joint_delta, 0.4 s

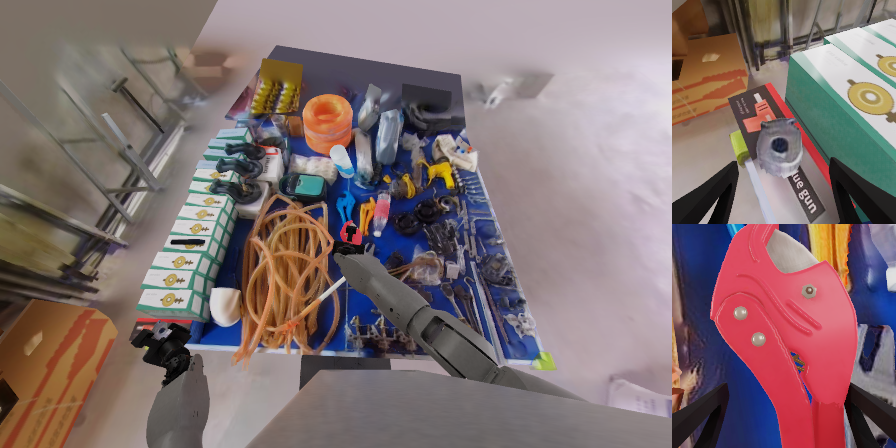R joints -18 -5 48 54 -58 -15 -45, 575 -1 62, 54 -11 -83, -19 -98 1, 86. L joints -36 7 26 -92 37 -2 -28, 215 630 161, 43 77 -48, 87 -49 -1, 69. Torso joints -38. Base. Head 0 60. Camera 162 60 997, 50 0 -87, 0 -100 0

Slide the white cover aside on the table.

R567460417708504437479459 L487527463391510697465501 B500500502
